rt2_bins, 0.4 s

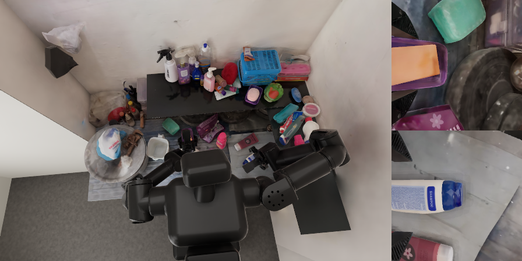R 223 -357 67, 18 -5 -98, 88 46 14, 99. L 411 61 24, 67 3 -74, 5 -100 1, 78. Camera -34 20 1391, 34 -1 -94, -8 -100 -2

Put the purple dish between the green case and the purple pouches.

0 128 128 128 128 128 128 12 128 128 119 128 128 128 164
